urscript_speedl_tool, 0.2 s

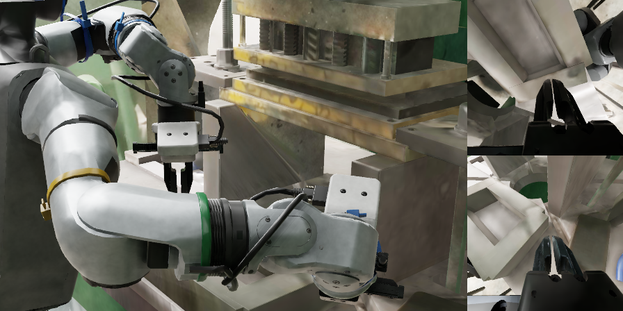R 115 356 631, 15 61 78, 97 5 -23, 5. L -72 346 825, 3 98 -20, -100 1 -8, 4. Camera 421, 0 32 95, 100 0 0

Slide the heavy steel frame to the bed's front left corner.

speedl(in_tool([-0.013, 0.000, 0.014, 0.03, 0.04, 0.00]), a=5) # right
rq_move(247) # right
speedl(in_tool([0.029, -0.006, 0.010, -0.10, 0.01, 0.07]), a=5) # left
rq_move(250) # left
